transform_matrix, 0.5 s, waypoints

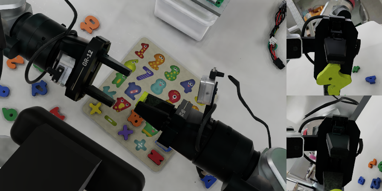R 233 3 189, -1 100 0, 50 0 -87, 40. L 237 70 187, 2 -100 0, -91 -2 -40, 52. Camera 148 -45 826, 15 10 -98, 54 -84 0
right matrix: 0.866 0.500 -0.008 0.233 0.008 0.003 1.000 0.003 0.500 -0.866 -0.001 0.189; gripper: 0.040
left matrix: -0.403 -0.915 0.022 0.237 -0.011 -0.019 -1.000 0.070 0.915 -0.404 -0.002 0.187; gripper: 0.052

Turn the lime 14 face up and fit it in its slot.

right matrix: 0.866 0.500 -0.007 0.233 0.008 0.001 1.000 0.003 0.500 -0.866 -0.003 0.189; gripper: 0.029
left matrix: -0.409 -0.913 0.008 0.234 0.002 -0.010 -1.000 0.025 0.913 -0.409 0.006 0.190
